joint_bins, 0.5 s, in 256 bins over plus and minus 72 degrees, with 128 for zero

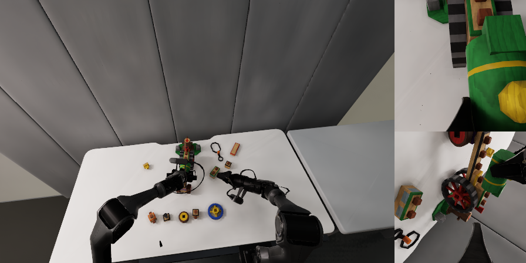R joints -12 87 -33 -87 -53 -68, 326 -180 194, 53 71 -47, -3 57 82, 45. L joints -46 113 -78 51 33 -72, 401 -1 131, 61 -12 -78, -20 -98 -1, 54. Camera -75 -47 1007, 65 -4 -76, -9 -100 -3

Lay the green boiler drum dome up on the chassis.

128 128 128 128 128 128 116 129 130 128 130 126 127 35
